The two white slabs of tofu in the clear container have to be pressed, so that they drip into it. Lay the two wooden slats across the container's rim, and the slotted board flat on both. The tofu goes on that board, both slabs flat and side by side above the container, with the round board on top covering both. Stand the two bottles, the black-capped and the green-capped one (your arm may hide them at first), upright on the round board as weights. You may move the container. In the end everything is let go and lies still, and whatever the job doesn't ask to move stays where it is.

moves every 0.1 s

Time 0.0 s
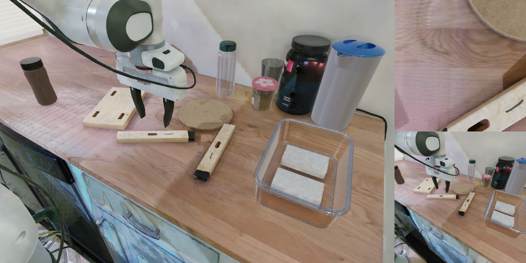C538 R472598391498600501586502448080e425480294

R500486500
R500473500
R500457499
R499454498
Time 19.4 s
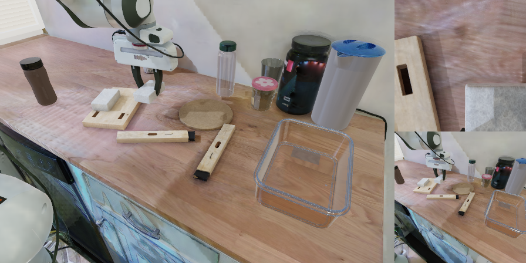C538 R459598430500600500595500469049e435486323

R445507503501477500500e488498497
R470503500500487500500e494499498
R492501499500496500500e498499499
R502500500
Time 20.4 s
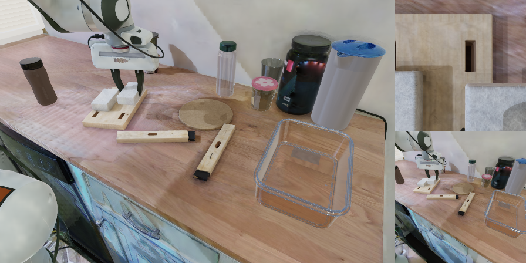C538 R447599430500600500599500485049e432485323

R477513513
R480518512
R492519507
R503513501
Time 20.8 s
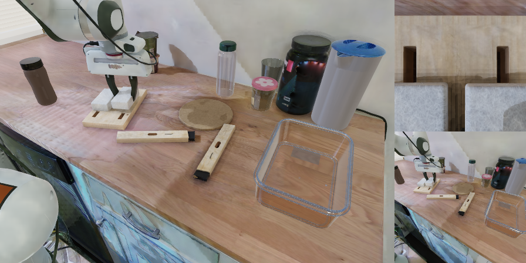C538 R441606434500600500599500485049e431487328

R501510500
R500505500500499500512
R500502500500500500512
R501500500500500500506
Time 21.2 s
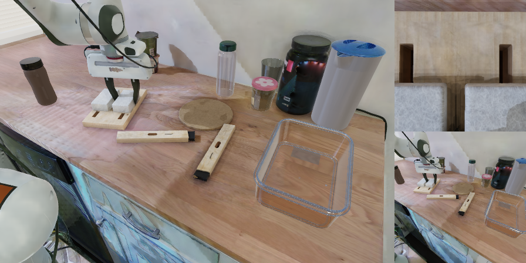C538 R441608434500600500599500486060e431488329

hold
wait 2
R500491500
R500481500
R502472497
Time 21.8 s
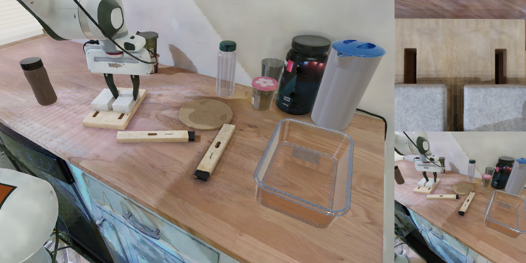C538 R441603434500600500599500486060e431487327

R504470494
R509473491
R512475489
R508486492
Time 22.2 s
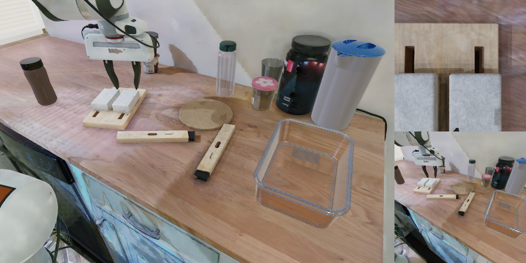C538 R445592431500600500599500486060e431484320

R501497496
R498504500
R499502501
hold
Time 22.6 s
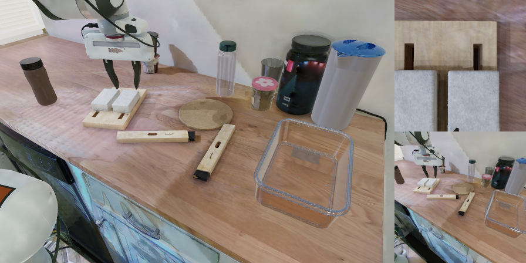C538 R445592430500600500599500486060e431484319

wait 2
R507499497e501499498
R527498490500503500500e504498493
R554496477500505500500e507496485
R574494462500506500500e508494477
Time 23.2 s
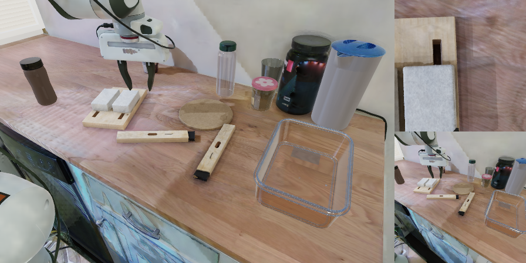C538 R461591424500600500598500480060e433483316

R581493450500507500500e506494473
R582493440500508500500e502494471
R578494432500509500500e498495471
R569495427500508500500e493496473
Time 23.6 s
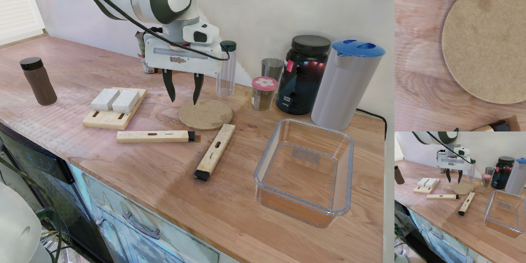C538 R496588398500600500594500466060e434481305

R554496430500507500500e489497477
R541497438500506500500e488498482
R528498452500505500500e490499487
R514499472e493499493
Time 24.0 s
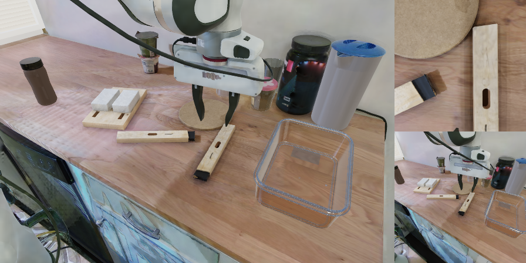C538 R513587374500600500591500458060e431480298

R502500491e497500497
R498500500
hold
hold
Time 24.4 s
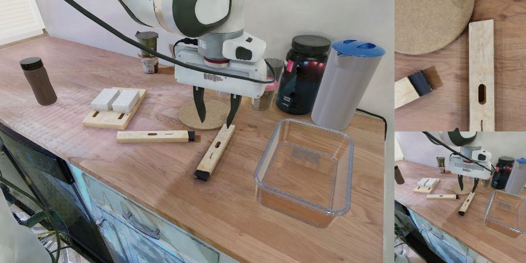C538 R513587373500600500591500458060e431480298

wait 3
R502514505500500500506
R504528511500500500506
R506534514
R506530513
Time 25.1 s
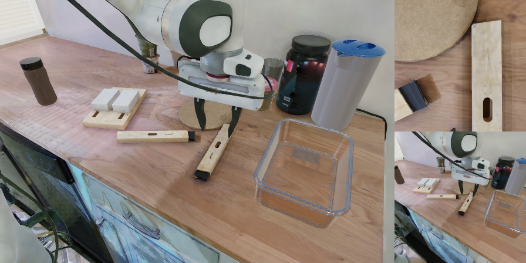C538 R515597376500600500591500458065e436481303

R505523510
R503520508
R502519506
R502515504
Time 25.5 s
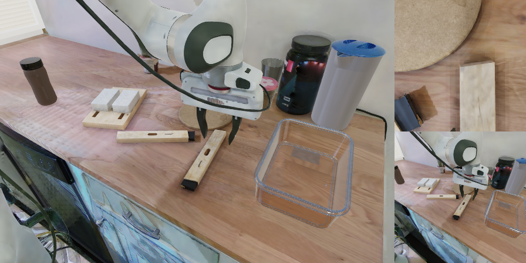C538 R516605379500600500591500458065e441482307

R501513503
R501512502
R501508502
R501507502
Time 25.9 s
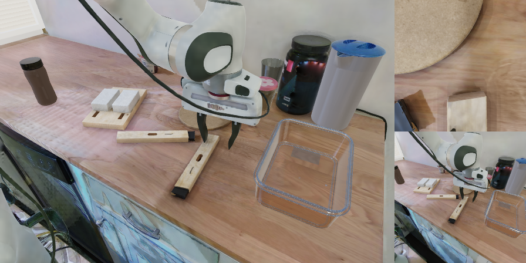C538 R516609379500600500591500458065e443483309

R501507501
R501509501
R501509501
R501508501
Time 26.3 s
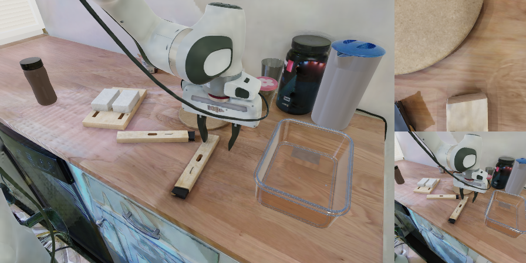C538 R516611379500600500591500458065e443483309

R501508501
R501508501
R501508501
R501508501
R501508501
R501508501
R501508501
R501508501
R501511501
R501514501
R500500500
hold
R500499500
R500500500
R494490494
R488480489
R479483480
R475495476
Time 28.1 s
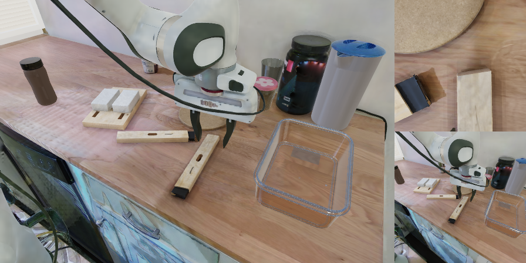C538 R510605373500600500591500458065e436481303

R479505480
R485508485
R486511486500499500500
R491517491
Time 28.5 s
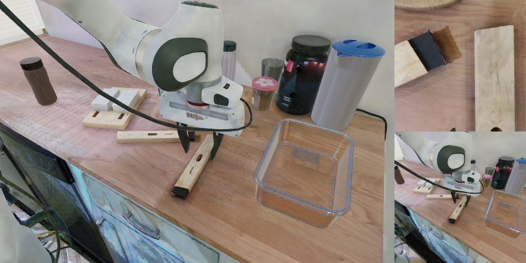C538 R503609367499600500591500459065e431480298

R498517497
R502514501
R502513501
R501506501500500500460
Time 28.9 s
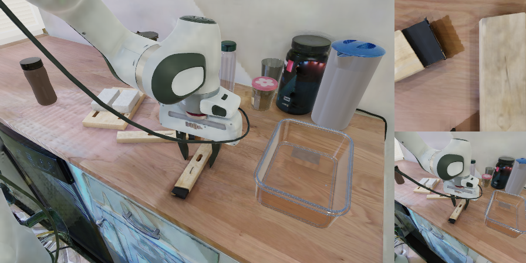C538 R503614366499600500591500459058e434480300

R501502500500500500460
R501500500500500500470
R501501500500500500486
R501501500500500500486
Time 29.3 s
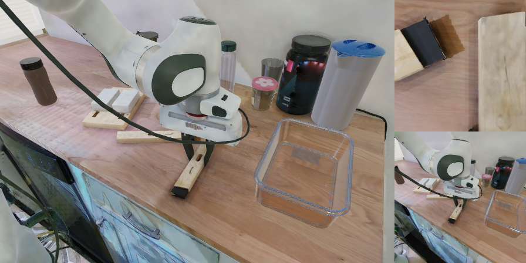C538 R503614366500600500591500459035e433480300

R501501500500500500486
R501488500
R502475500
R506463499500497500490
R511463498500493500490
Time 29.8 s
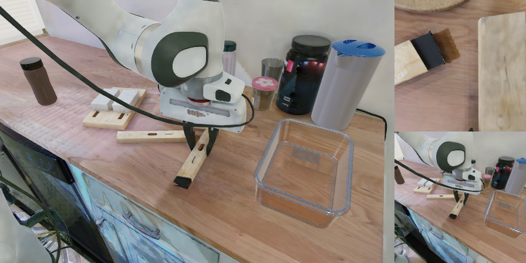C538 R505603367500600500593500463035e430480296

R521466498500489500490
R528465498500486500490
R532461498500484501490
R532460499499484501490
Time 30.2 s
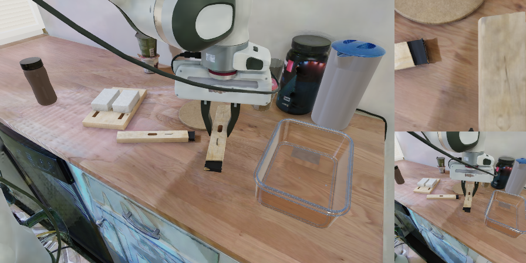C538 R517588366500600501599500484035e430480295

R519478500499491501490
R504495501
R496505500
R499500501
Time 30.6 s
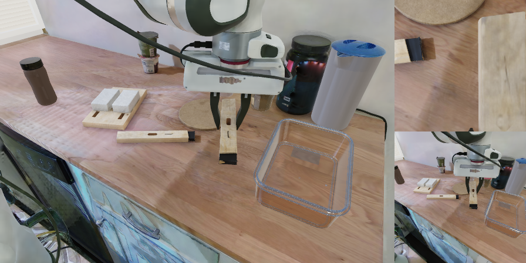C538 R520585366500600500599500489035e431480296

hold
hold
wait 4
R501500501e500500501
R505499501500497500490e503500503
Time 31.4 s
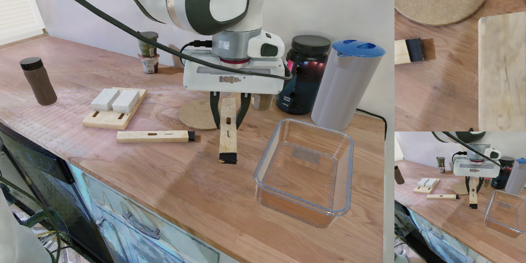C538 R520584366500600500599500490035e432480296

R511498502500494500490e506501506
R517498502500491500490e511501510
R521499503499488500490e514502512
R524499503499485500490e516502514
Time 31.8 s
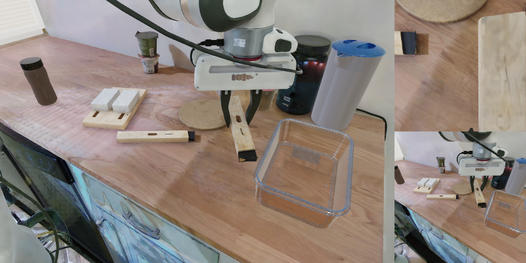C538 R527583367500600500600500505035e435481299

R528498503499484500490e518503515
R531498502500483501490e520504515
R532499503500481501490e522506515
R534500502500480501490e524507515
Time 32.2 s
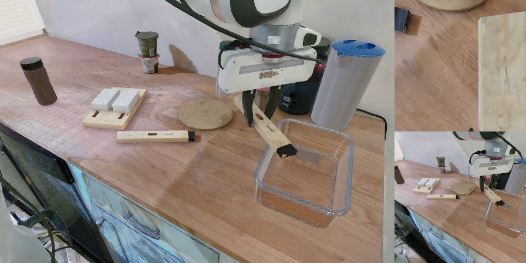C538 R540582367500600499595500533035e443482305

R535501501499479501490e524508515
R535501500500479501490e525509514
R534502500500479501490e525510512
R533503498500480501490e524510509
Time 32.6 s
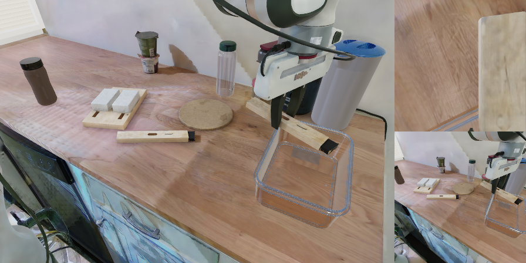C538 R554583367500600499579501561035e453486310

R532504498500481501490e524511509
R530505498500481500490e522511508
R527505497501483500490e520511506
R524505497501485501490e518510505
